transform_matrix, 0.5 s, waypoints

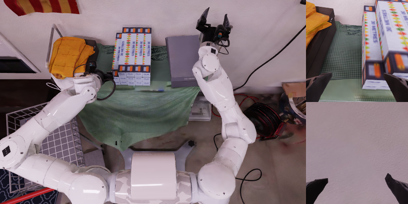R 690 -270 379, 95 -25 16, -20 -94 -29, 88. L 516 252 179, 70 -3 -71, 1 -100 5, 79. Camera 18 1 1024, 38 0 -93, 0 -100 0
right matrix: -0.223 -0.196 0.955 0.690 -0.249 -0.935 -0.251 -0.270 0.942 -0.294 0.160 0.379; gripper: 0.088
left matrix: 0.711 0.011 0.703 0.516 0.043 -0.999 -0.028 0.252 0.702 0.050 -0.710 0.179; gripper: 0.079

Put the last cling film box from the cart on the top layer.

left matrix: 0.690 0.066 0.720 0.384 0.052 -0.998 0.042 0.386 0.722 0.008 -0.692 0.126; gripper: 0.080
